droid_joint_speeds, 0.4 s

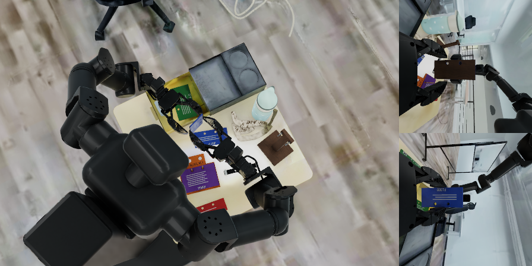R joints -59 -28 137 -69 -60 -67 15, 280 57 222, -1 100 0, 100 1 0, 64. L joints -39 41 -110 -57 67 -68 -50, 280 72 187, 0 -100 0, -100 0 0, 75. Camera 9 -213 1981, 14 14 -98, 69 -72 0

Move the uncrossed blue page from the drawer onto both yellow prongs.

[0.00, 0.00, 0.00, 0.00, 0.00, 0.00, 0.00, 0.51, 0.03, 0.04, 0.02, 0.03, 0.10, -0.04, -0.14, 0.28]
